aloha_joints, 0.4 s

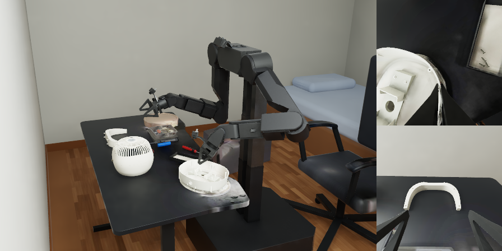R joints 3 6 -3 -114 -4 0 41, 438 -240 141, 94 -3 -34, -2 -100 3, 99. L joints -4 -58 -34 119 33 10 -49, 309 277 50, 52 -15 -84, -56 -80 -21, 3. Camera 908 1746 802, -32 -88 -34, -94 35 0
[-0.068, -1.018, -0.588, 2.084, 0.572, 0.177, -0.860, 0.03, 0.048, 0.101, -0.045, -1.989, -0.076, -0.005, 0.724, 0.99]

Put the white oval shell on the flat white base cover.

[-0.080, -1.014, -0.588, 2.079, 0.568, 0.179, -0.856, 0.00, 0.052, 0.097, -0.041, -1.989, -0.071, -0.007, 0.721, 0.99]
